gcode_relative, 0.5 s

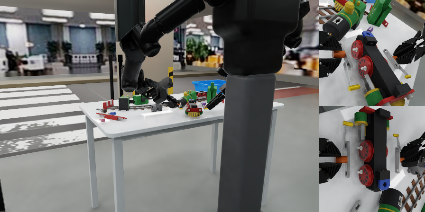R 279 -29 35, 35 62 -70, 87 -49 -1, 12. L 367 131 47, 8 -86 -50, -61 35 -71, 13. Camera -729 828 344, 86 -46 -23, -47 -88 0

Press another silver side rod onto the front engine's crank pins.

T1 G91 G1 X6.3 Y9.8 Z-8.0 A-0.5 B0.3 C0.0 S0.0
T2 G91 G1 X-6.2 Y-9.3 Z-7.0 A-0.1 B0.6 C0.0 S0.0
